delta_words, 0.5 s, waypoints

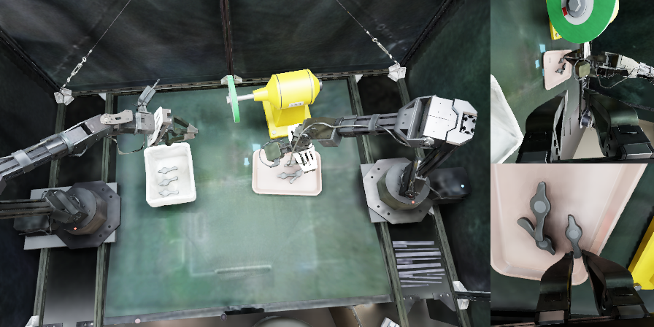R 164 1028 366, 3 100 -2, -27 2 96, 12. L -153 835 373, 87 47 13, 47 -88 8, 22. Camera 1044, -1 95 32, 100 1 0

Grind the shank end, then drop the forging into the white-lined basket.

R left 136 up 154 away 43 tipnear 5 cw 9 tipright 1 close 12 L right 55 down 18 away 33 tipaway 1 ccw 1 tipright 19 open 1
